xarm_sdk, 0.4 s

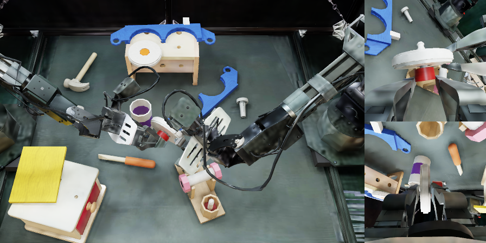R -79 -28 154, 55 52 -66, -78 59 -19, 16. L -77 23 133, 8 -82 -57, -65 -47 59, 30. Camera -500 -11 857, 55 -3 -84, -2 -100 2
right.set_servo_cartesian([-79.2, -28.4, 154.4, -164.3, 46.8, -115.5])
right.set_gripper_position(211)
left.set_servo_cartesian([-77.3, 23.3, 133.0, 133.6, -34.9, -22.9])
left.set_gripper_position(398)

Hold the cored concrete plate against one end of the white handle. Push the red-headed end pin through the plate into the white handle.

right.set_servo_cartesian([-79.8, -28.5, 154.3, -164.5, 46.7, -115.6])
right.set_gripper_position(389)
left.set_servo_cartesian([-76.8, 22.1, 133.4, 133.7, -34.9, -23.0])
left.set_gripper_position(211)
